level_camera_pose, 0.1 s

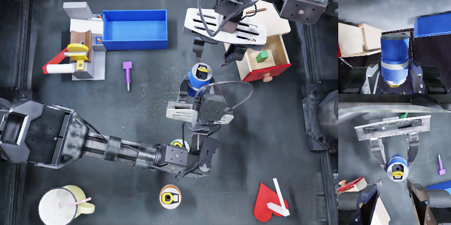R 90 537 214, -10 98 -17, -98 -6 20, 43. L 73 620 197, 6 23 97, -99 -12 9, 51. Camera 744, 0 98 18, 100 0 0
R522634303490598483402494520043 L518655299506523597401488509051

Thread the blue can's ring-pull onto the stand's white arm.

R521633303489598483402492521044 L518655299506523597401488509010
